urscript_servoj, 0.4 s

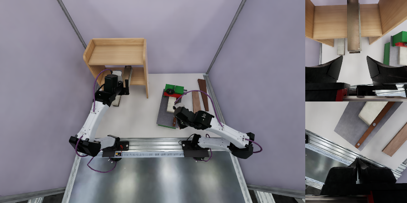R joints 61 54 61 -71 15 33, 108 -160 197, 45 25 -86, 43 -90 -4, 0. L joints -17 70 78 -43 -10 -7, 333 231 299, 83 -7 -55, -8 -100 1, 79. Camera -180 11 964, 52 1 -85, -1 -100 -1
servoj([1.0703, 0.9350, 1.0716, -1.2457, 0.2687, 0.5677]) # right
rq_move(255) # right
servoj([-0.2968, 1.2170, 1.3644, -0.7500, -0.1692, -0.1260]) # left
rq_move(23) # left

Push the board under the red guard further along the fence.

servoj([1.0694, 0.9462, 1.0766, -1.2765, 0.2590, 0.5713]) # right
servoj([-0.2921, 1.2277, 1.3776, -0.7196, -0.1902, -0.1172]) # left
rq_move(20) # left
